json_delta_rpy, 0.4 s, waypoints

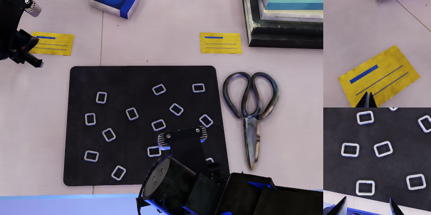R 207 -83 47, 56 10 -83, 18 -98 1, 41. L 505 198 33, 56 -46 -69, -62 -79 1, 0. Camera 4 -7 703, 46 -7 -89, -4 -100 5

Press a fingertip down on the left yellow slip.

{"right": {"position": {"x": 1.8, "y": 0.1, "z": -0.5}, "rotation": {"roll": -0.3, "pitch": -0.8, "yaw": -0.5}, "grip": 0.46}, "left": {"position": {"x": 8.0, "y": -2.5, "z": -1.0}, "rotation": {"roll": -0.3, "pitch": -0.6, "yaw": 0.1}}}
